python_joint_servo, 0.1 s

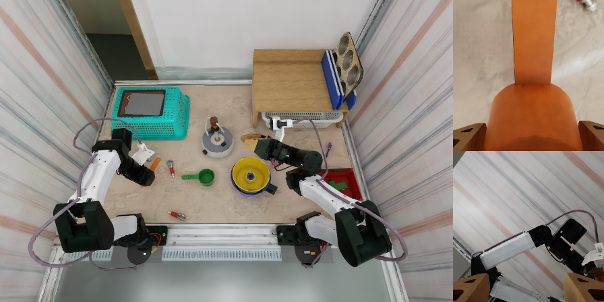R joints 22 65 24 76 -53 80, 210 -79 336, 17 93 34, 66 15 -73, 46. L joints 4 70 50 -67 7 30, 195 299 93, 5 -11 -99, -44 -90 8, 56. Camera -168 -28 960, 48 1 -88, 0 -100 -1
right.servo_j([0.377, 1.131, 0.413, 1.332, -0.932, 1.404])
right.gripper.move(0.046)
left.servo_j([0.074, 1.224, 0.873, -1.170, 0.123, 0.528])
left.gripper.move(0.056)

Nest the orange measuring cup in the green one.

right.servo_j([0.531, 1.087, 0.442, 1.213, -0.764, 1.321])
left.servo_j([0.035, 1.179, 0.959, -1.305, 0.291, 0.516])
left.gripper.move(0.052)
